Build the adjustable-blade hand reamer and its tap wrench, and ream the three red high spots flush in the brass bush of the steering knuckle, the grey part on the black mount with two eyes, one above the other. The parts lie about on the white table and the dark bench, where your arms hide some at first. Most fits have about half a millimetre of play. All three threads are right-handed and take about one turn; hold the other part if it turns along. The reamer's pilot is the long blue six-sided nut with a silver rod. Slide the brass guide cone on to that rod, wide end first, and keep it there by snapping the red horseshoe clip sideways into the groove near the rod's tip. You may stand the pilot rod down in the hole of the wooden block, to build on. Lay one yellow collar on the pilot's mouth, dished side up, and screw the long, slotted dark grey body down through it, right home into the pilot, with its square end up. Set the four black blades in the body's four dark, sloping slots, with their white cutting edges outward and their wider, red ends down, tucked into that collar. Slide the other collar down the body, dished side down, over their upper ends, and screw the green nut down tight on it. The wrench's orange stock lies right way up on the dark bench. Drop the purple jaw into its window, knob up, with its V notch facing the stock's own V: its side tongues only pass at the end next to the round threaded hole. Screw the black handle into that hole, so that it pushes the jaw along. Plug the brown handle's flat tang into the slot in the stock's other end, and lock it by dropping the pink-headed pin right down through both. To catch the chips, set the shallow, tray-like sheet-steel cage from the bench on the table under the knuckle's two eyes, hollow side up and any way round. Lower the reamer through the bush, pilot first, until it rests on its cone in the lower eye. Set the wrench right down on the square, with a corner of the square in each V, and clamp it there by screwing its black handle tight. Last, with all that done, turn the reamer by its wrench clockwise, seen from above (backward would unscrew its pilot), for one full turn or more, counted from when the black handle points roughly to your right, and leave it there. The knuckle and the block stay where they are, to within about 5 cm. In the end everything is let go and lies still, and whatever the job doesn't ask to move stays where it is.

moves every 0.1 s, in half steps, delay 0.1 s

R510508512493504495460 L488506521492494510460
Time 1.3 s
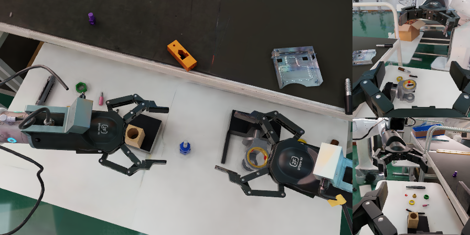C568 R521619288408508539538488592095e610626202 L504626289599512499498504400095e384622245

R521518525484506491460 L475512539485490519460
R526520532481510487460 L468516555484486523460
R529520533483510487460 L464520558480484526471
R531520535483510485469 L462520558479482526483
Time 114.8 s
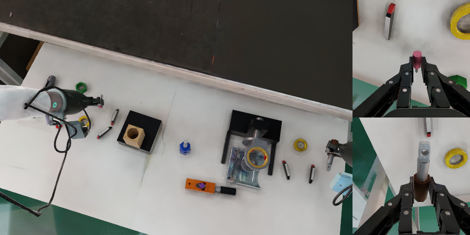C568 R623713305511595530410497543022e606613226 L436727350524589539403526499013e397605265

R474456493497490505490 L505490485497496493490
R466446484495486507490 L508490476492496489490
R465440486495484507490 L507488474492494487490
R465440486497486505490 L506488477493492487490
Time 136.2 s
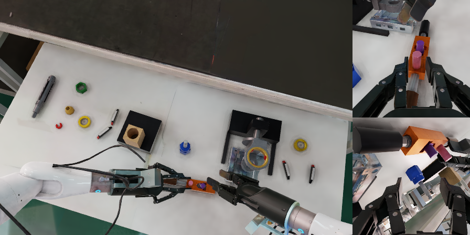C568 R531717287428551547431444454057e607634195 L515724280590543505504502400027e400637250

R459446485501502526506 L460482502500498500530
R456444482501502526500 L460480502500498500530
R471464487501500518500 L474486503500498500520
R469464488501500518500e481526485 L478490514500488498505
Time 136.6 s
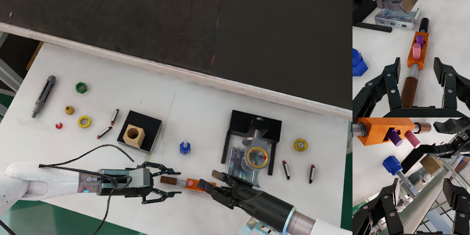C568 R523707284421538548441435453064e605637193 L507721281590543506505502400054e395634248

R461450489502500524500e476532480 L476488525501480494500
R464464482501498518500 L475498519500484498500
R466464484499500518500 L483498530499480496500
R463446489502502524500 L486492545501470494500
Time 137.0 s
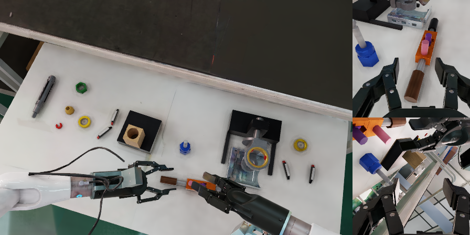C568 R517699282416526548450428452064e601641190 L504719285590540516516503401056e390634242

R467458488502500520500e475528488 L486500533499476496500
R469462488502500520500e470530489 L496500535499478496500
R465458486502500522500 L503498546501474496500
R467462486501498518500 L507500535499478496500
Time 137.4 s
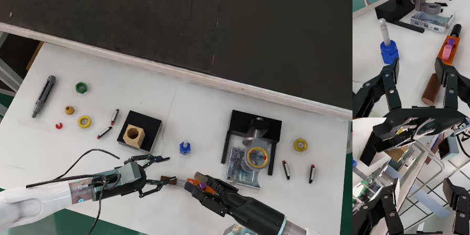C568 R510689280414512549461422451064e597646188 L502718294587537532534503406056e388637235

R476468492501500514500 L506500531497482496500
R480472494501500514500e474522493 L504498532499484496500
R480474494503500514500e470524493 L503498526500486498500
R480482494502500510500 L504500520500488498500
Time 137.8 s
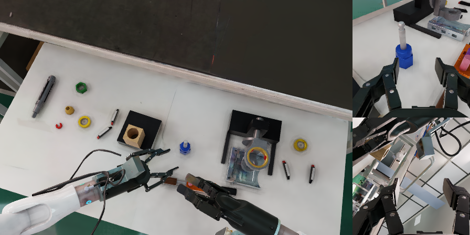C568 R506683278413503549470418451064e593649187 L503718300583536543545502411056e389641230

R484486493500500508500 L503500518500490498500
R493488497 L502502510498492498500
R494488499501500504500 L502500510498494498500
R494486499501500506500e481514497 L502500512500494498500
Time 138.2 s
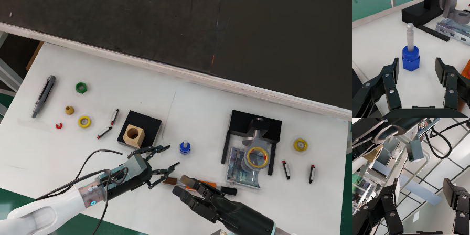C568 R503681277413499549474417450064e590652186 L503718304580535548551502414056e390643227

R491486498501500506500e479516496 L503498514500494500500
R486490492501498506500 L504500511498494498500
R491492496 L501498508
R498496502
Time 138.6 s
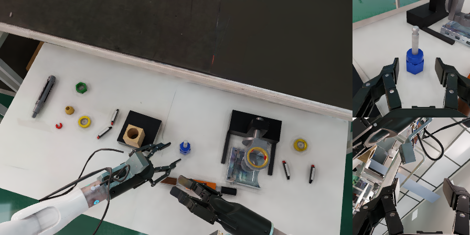C568 R501678276413495548477416450064e588654185 L504718306579535551554501416056e391645226

Le502506489
Le502506489
hold
hold
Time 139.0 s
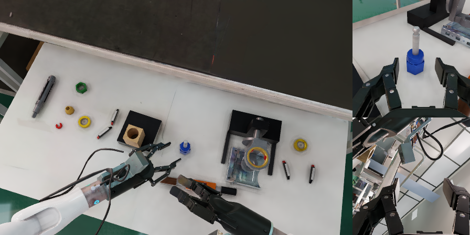C568 R501678276413495548477416450064e588654186 L504718306579535551554501416056e391645225

hold
hold
hold
hold
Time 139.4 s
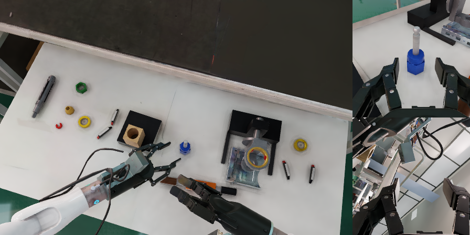C568 R501678276413494548477417450064e588654186 L504718306579535551554501416056e391645225

hold
hold
hold
R500500498461500522500 L512506508
R500500498423498543500 L521510516
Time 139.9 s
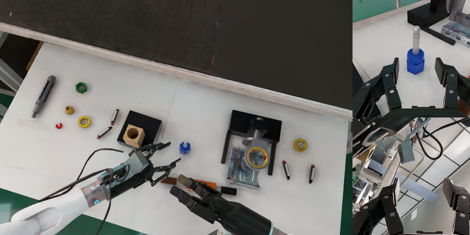C568 R501678276413494549481413455064e588654186 L504718306578535551555500416056e391646225

R502502500417496544500 L530508519500498500500
R504502501430496538500 L528508517
R505500503450498528500 L521504514
R504502501454498525500 L517504513
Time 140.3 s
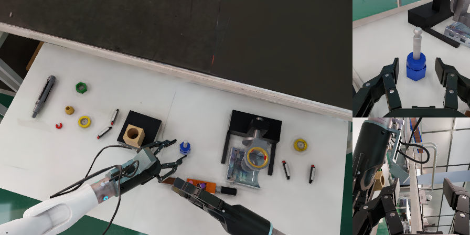C568 R501677276413494549511401508064e590652186 L509720310578535552556500417056e396649227

R504502501454498525500 L516506509
R505502503461500520500 L516504507
R505502503463500519500 L514502508
R502502500476498513500 L509502504
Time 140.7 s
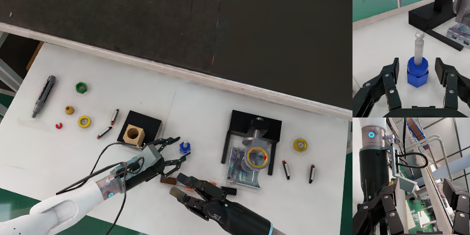C568 R501677276413495550528412539064e592651186 L512721312578535552556500417056e398650229

R502502500457498522500 L509502504
R502500502430498538500 L509504506
R504502501450498528500 L509502504
R505502503445498531500 L506500501
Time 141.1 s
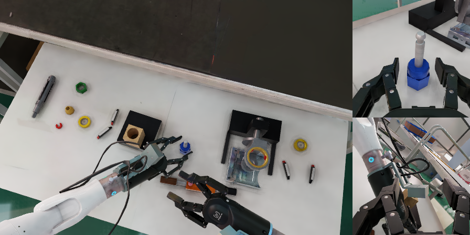C568 R501677276413496550542439567064e594649187 L513722313578535552556500417056e400651230

R502500502421496543500 L504498499
R502500502415496547500
R505500503415496547500e509492504
R504500501413496547500e509492504
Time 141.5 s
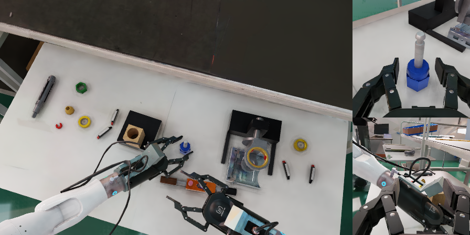C568 R501677276413496550550502587064e596647189 L514722313578535552556500417056e400651230

R502500502415496547500
R502500502415496547500
R505500503413496547500
R505502503452498525500
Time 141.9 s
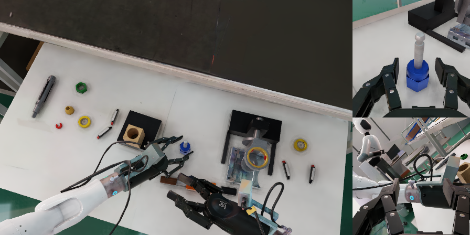C568 R501677276413497549532571563064e598645190 L514722313578535552556500417056e400651230

R505502503491500504500
R502502502
hold
hold
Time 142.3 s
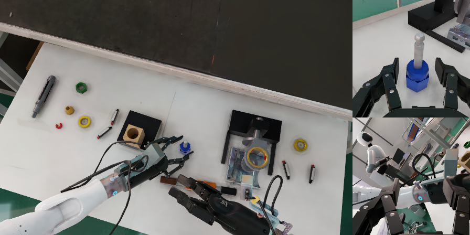C568 R501677276413497549527580554064e599644192 L514722313578535552555500417056e400651230

hold
R502500500461498522500 L500500500500500500460
R502500500423496543500 L500500500500500500460
R503500504415496547500 L500500500500500500460
R503498504415498547500 L500500500500500500468
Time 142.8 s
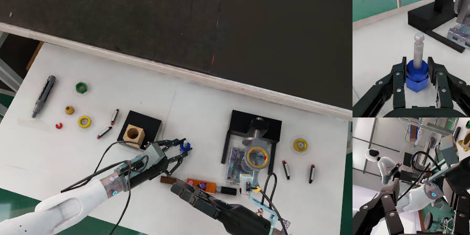C568 R501678276412497548507598519064e599643193 L514722313578535552555500417033e400651230

R503498504415498547500 L500500502500500500468
R503498504415496547500 L500500502500500500468
R503498504416496549500
R503498504416496549500
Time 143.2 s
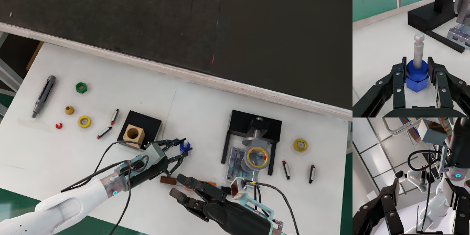C568 R501678276412497547473585455064e601641197 L514722313578535552555500417033e400651230

R500498502416496549500
R501494504416496549500
R501496504452498527500
R499496504491500506500
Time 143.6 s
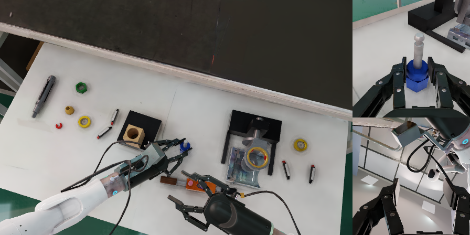C568 R502678276412496547454531417064e601640200 L514722313578535552555500417033e400651230

hold
hold
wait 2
R508504499500502500500 L497484496
R518508497502504498500 L497466494502500498490
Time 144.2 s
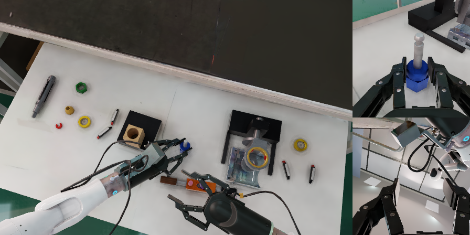C568 R502678276412495547453529416064e601640200 L514722313578535552555500417033e400650230

R521510494 L495448483502504491490
R524510496500504500500 L490442469504506487490
R518506499 L493454473504504489490
R514506497500504500500 L494454469504504487490
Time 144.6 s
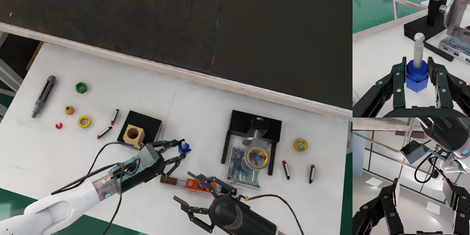C568 R506680276413496549452529417064e601640199 L513712309581530550553499415033e395647228

R514504497 L491444463503506483490
R515508495 L489444461503508483490
R516508497500502498500 L488446459503508485490
R512504498500504500500 L489442455505506483490
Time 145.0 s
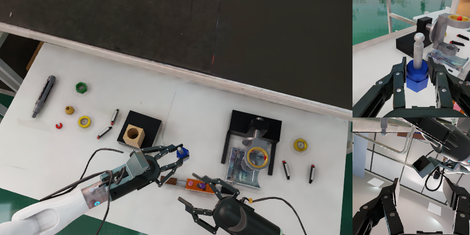C568 R508681275414496551450529418064e601641197 L511701302586519547549495413033e391645225

R512504498 L491452463503506485490
R510506498 L489452465504506487490
R508504500 L489444461505506485490
R506502499502502500500 L490444457503506485490
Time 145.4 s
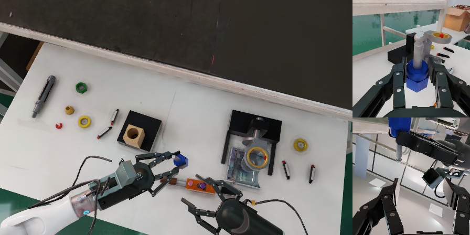C568 R510682275415496552449529419064e601641196 L509691293590509544544493411033e388643222

R506500499 L489450465504506487490
R506502497 L491456471504504489490
R506502499 L493464473502504491490
R504502499 L494470479502504491490
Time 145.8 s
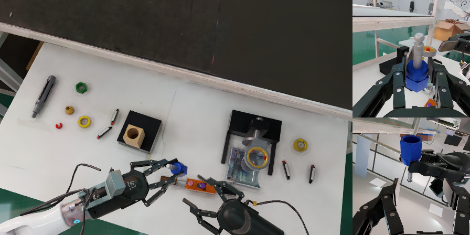C568 R512682274415496553449530420064e601642196 L507682286591500540540491409033e386642220

L497472484503502493490e500502488
R502500500 L498484488501502496490e500502488
R504500499 L498484488
R504500499500502500500 L498484490501500496490
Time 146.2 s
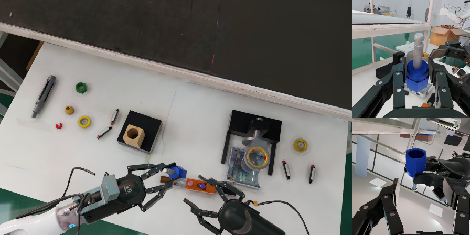C568 R512682274415496553449530420064e600642196 L506677283592497539538490408033e386642218

R504502499 L498486490501502496490
R506504499 L497486493
R506502501 L499484492501502496490
R504500499 L499488492
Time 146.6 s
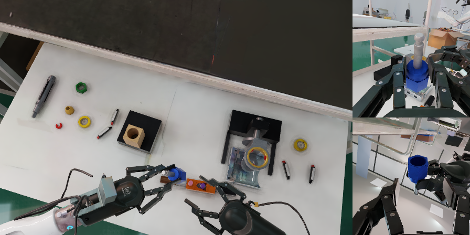C568 R513683274416496553448530420064e600642196 L505675282592494538537490408033e385642218

L501494496
L502496498
L502496498
hold
hold
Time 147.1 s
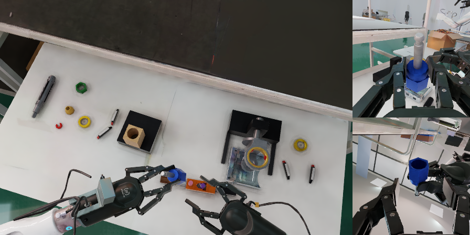C568 R513683274416496553448530420064e600642196 L505674281593493537537490407033e385642218

hold
hold
R489498508500502498491
R479498516500502498491
R475498519500502498493
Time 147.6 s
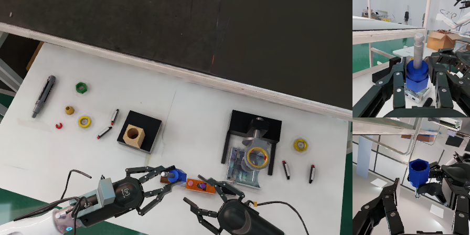C568 R511682275416496554448530420060e601642195 L505674281593493537536490407033e385642218

R477498521
R483496516
R487500515
R486498511
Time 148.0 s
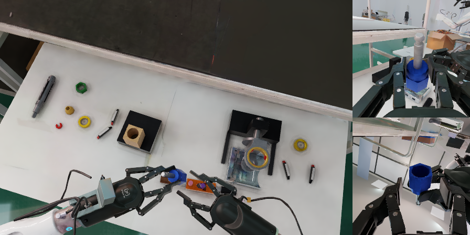C568 R507683278416497555447530421056e601641196 L505674281593493537536490407033e385642218

R486498511
R489498508
R489498508
R487498508
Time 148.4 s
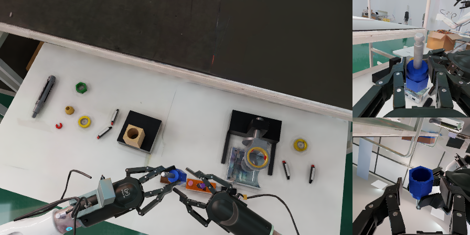C568 R505683280416497555447530421056e600642197 L505674281593493537536490407033e385642218

R491496508
R497496505
hold
R500500500500500500460
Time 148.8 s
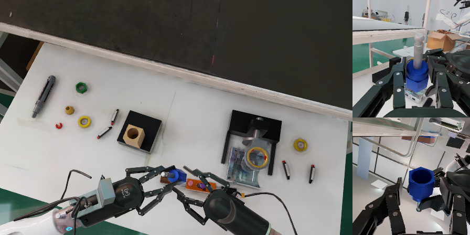C568 R503682281416497555447530421056e600642198 L505674281593493537536490407033e385642218

R500500500500500500460
R500500500500500500460
R500500500500500500466
R500500500500500500466
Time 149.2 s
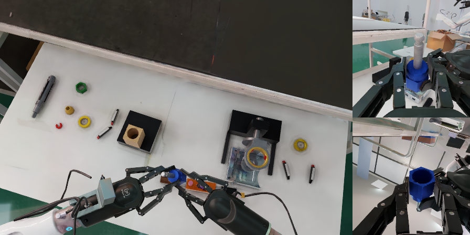C568 R504682281416497555447530421035e600642198 L505674281593493537536490407033e385642218

R500500500500500500466
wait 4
L500500500500500500516
L500500500500500500516
L500500500500500500514
L500500500500500500505
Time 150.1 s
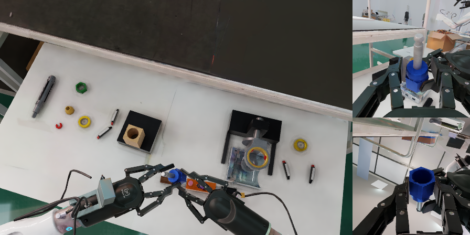C568 R504682281416497555447530421035e600642198 L505674281593493537536490407046e385642218

hold
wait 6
L482502493
L465504486
L448510485
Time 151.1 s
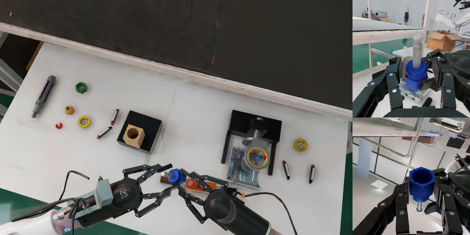C568 R504682281416497555447530421035e600642198 L503674280593493537536490407048e384641217

L443508488498500502500
L441516509489500508500
L440524530484500513500
L449524534486500513500
